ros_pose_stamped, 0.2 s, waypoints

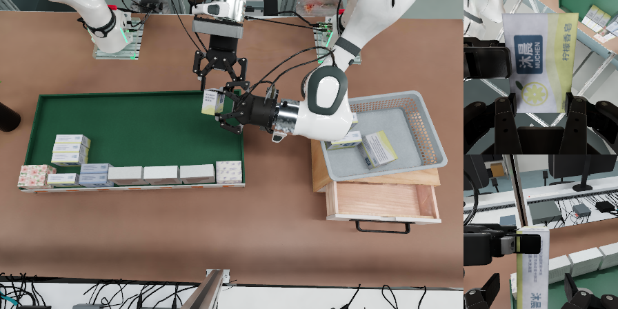R 474 -5 395, 81 -14 -57, -21 -98 -6, 80. L 518 -18 421, -22 -97 -7, 81 -14 -57, 54. Camera 880 48 1071, -32 -1 -95, -2 100 0
right_pose: {position: {x: 0.4743, y: -0.0054, z: 0.3953}, orientation: {x: 0.880, y: -0.107, z: 0.462, w: 0.022}}
right_gripper: {position: 0.0802}
left_pose: {position: {x: 0.5184, y: -0.0179, z: 0.4213}, orientation: {x: 0.408, y: 0.606, z: -0.636, w: 0.249}}
left_gripper: {position: 0.0543}

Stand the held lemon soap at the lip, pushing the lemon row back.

right_gripper: {position: 0.0384}
left_pose: {position: {x: 0.5185, y: -0.0178, z: 0.4212}, orientation: {x: 0.408, y: 0.605, z: -0.637, w: 0.248}}
left_gripper: {position: 0.0143}
